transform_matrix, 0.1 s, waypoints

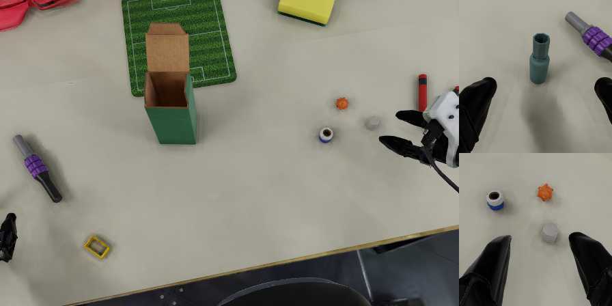R 317 -289 55, 65 54 -54, 64 -77 0, 50. L 291 382 42, 91 -1 -42, 0 -100 3, 81. Camera 103 28 672, 34 -7 -94, -20 -98 0
right matrix: 0.412 0.643 0.646 0.317 0.342 -0.766 0.545 -0.289 0.845 -0.004 -0.535 0.055; gripper: 0.050
left matrix: 0.416 0.000 0.909 0.291 0.026 -1.000 -0.011 0.382 0.909 0.028 -0.416 0.042; gripper: 0.081

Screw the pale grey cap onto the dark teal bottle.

right matrix: 0.410 0.641 0.649 0.317 0.342 -0.768 0.542 -0.289 0.845 0.000 -0.534 0.055
left matrix: 0.395 0.002 0.919 0.294 0.009 -1.000 -0.002 0.386 0.919 0.009 -0.395 0.050; gripper: 0.082
